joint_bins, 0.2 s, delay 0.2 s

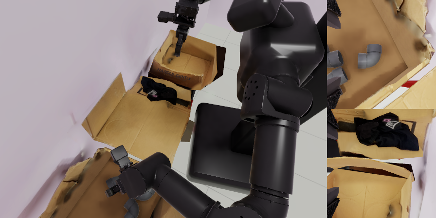R joints -40 -73 43 -129 -161 36 -90, 310 -250 325, 7 0 -100, -8 -100 0, 82. L joints -18 74 -31 -109 33 57 -22, 431 452 190, 37 0 -93, -66 -71 -26, 82. Camera 231 543 1031, 11 -51 -86, -98 -21 0

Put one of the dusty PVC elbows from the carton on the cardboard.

128 128 128 128 128 128 128 255 125 108 117 158 112 110 127 255
